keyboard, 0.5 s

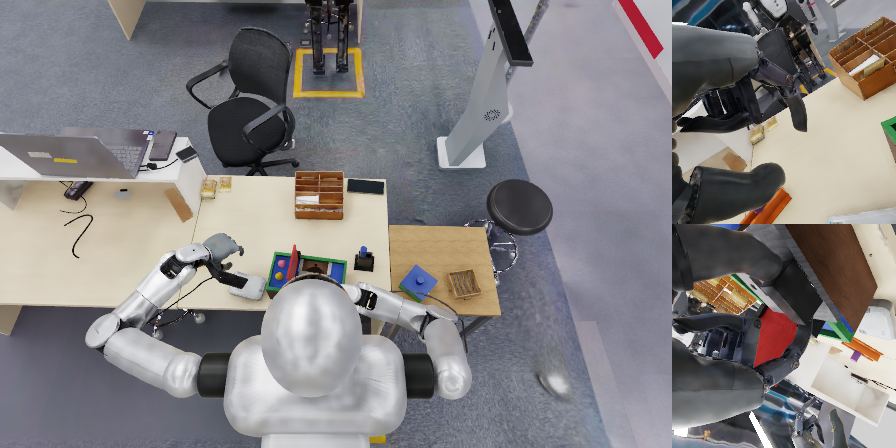R -82 1255 398, -16 94 30, -97 -21 14, 43, tips 48 118 110, 43 172 116, 15 109 55, -1 115 59, -24 114 57. L -328 1167 511, 0 99 12, -65 9 -75, 36, tips 42 -119 95, 44 -152 129, 17 -105 64, 1 -110 63, -23 -110 63. Camera 1402, 0 88 48, 100 0 0

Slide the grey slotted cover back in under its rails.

R> d2 f12 w2 k1 x43 L> z5
